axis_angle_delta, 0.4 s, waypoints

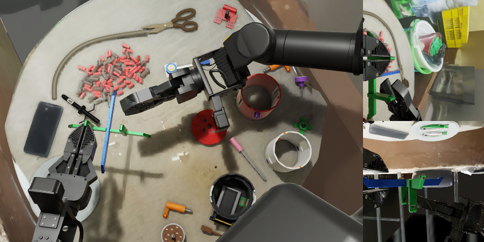R 421 -14 202, 27 96 0, 0 0 100, 30. L 418 84 241, 66 -66 -34, -70 -71 0, 7. Camera 182 20 1005, 17 -13 -98, -61 -79 0

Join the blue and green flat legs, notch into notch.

right position: -2.2 -11.6 -5.3; rotation: 0.00 0.46 -0.89 24.6; gripper: 3.0
left position: 0.0 -0.1 -0.7; rotation: 0.02 -0.05 1.00 1.5; gripper: 0.0
